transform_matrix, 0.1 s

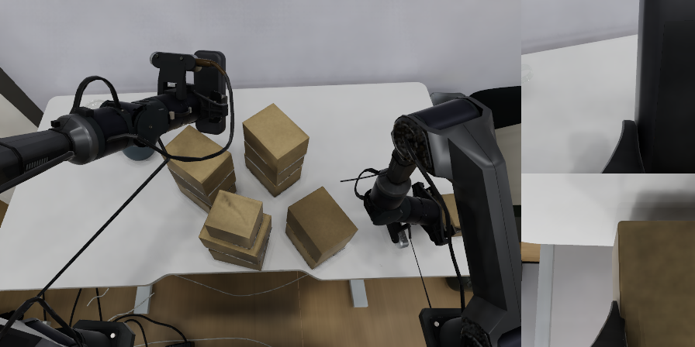R 255 -416 62, 6 -86 -51, 100 9 -4, 66. L 431 107 291, 72 -34 -61, -32 -93 15, 62. Camera -1 3 770, 48 1 -88, -3 -100 -3
right matrix: -0.076 0.995 0.060 0.255 0.502 0.090 -0.860 -0.416 -0.861 -0.036 -0.507 0.062; gripper: 0.066
left matrix: 0.620 -0.322 0.715 0.431 -0.088 -0.935 -0.345 0.107 0.780 0.151 -0.608 0.291; gripper: 0.062

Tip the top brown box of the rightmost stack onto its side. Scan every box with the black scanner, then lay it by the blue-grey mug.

right matrix: -0.058 0.995 0.080 0.263 0.494 0.099 -0.864 -0.416 -0.867 -0.011 -0.497 0.065; gripper: 0.046
left matrix: 0.565 -0.339 0.752 0.440 -0.079 -0.930 -0.360 0.101 0.821 0.144 -0.552 0.314; gripper: 0.045
